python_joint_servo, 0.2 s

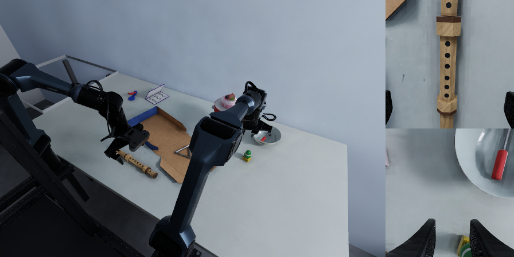R joints -3 126 -108 1 60 -6, 510 -320 104, 30 0 -95, 5 -100 2, 29. L joints -59 100 -67 3 60 34, 186 28 94, 8 -3 -100, -100 5 -8, 100. Camera -109 -429 657, 63 39 -67, 52 -85 0
right.servo_j([-0.054, 2.205, -1.887, 0.024, 1.055, -0.103])
right.gripper.move(0.029)
left.servo_j([-1.025, 1.750, -1.170, 0.048, 1.050, 0.599])
left.gripper.move(0.100)

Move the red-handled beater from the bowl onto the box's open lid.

right.servo_j([-0.095, 2.222, -1.954, 0.000, 1.002, -0.020])
right.gripper.move(0.030)
